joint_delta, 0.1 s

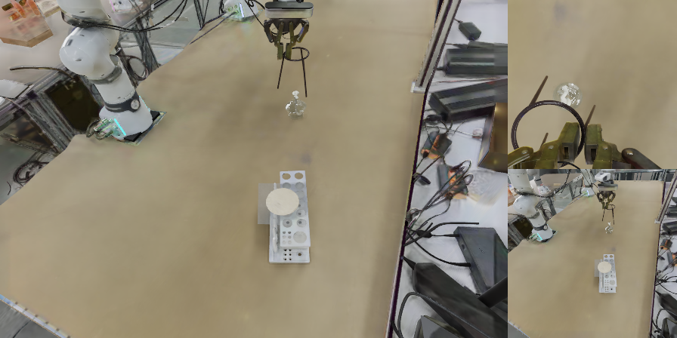R joints 21 14 1 -101 -1 109 91, 555 224 248, -10 -3 -99, -92 -38 10, 7. Camera 884 -595 724, -35 56 -75, 90 41 -12

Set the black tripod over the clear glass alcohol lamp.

R501510500463499550503493
